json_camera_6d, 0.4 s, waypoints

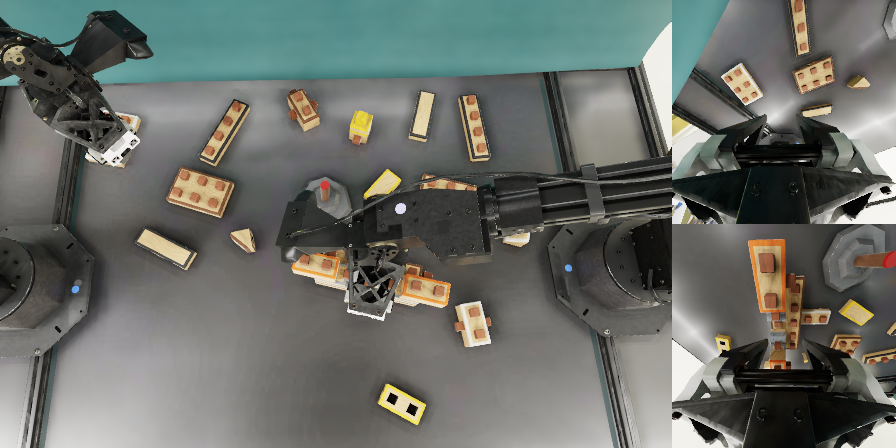R 60 62 622, 6 31 95, 24 -93 29, 60. L -320 -115 616, -1 27 96, 78 61 -17, 50. Camera 704, 1 -29 -96
{"right": {"position": [0.060, 0.062, 0.622], "rotation": [-0.969, -0.208, 0.134, 0.239, -0.928, 0.285], "gripper": 0.060}, "left": {"position": [-0.320, -0.115, 0.616], "rotation": [0.628, -0.747, 0.218, 0.778, 0.605, -0.168], "gripper": 0.050}}

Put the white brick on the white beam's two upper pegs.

{"right": {"position": [0.136, 0.102, 0.540], "rotation": [-0.998, -0.042, 0.036, 0.051, -0.953, 0.298], "gripper": 0.061}, "left": {"position": [-0.320, -0.115, 0.616], "rotation": [0.628, -0.747, 0.218, 0.778, 0.606, -0.166], "gripper": 0.050}}
